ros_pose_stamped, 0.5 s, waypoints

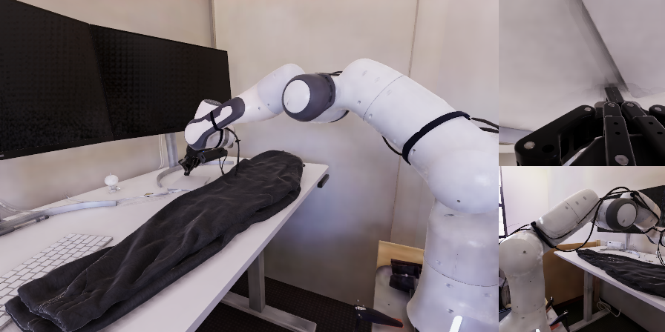R 871 -219 15, 52 -5 -85, 9 100 -1, 2. Camera 148 534 297, 47 -85 -25, -88 -47 -4
pose: {position: {x: 0.8706, y: -0.2185, z: 0.0145}, orientation: {x: 0.043, y: 0.961, z: -0.016, w: 0.273}}
gripper: {position: 0.0016}

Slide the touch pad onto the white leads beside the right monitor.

pose: {position: {x: 0.8341, y: -0.2249, z: 0.0161}, orientation: {x: 0.042, y: 0.971, z: -0.008, w: 0.235}}
gripper: {position: 0.0039}
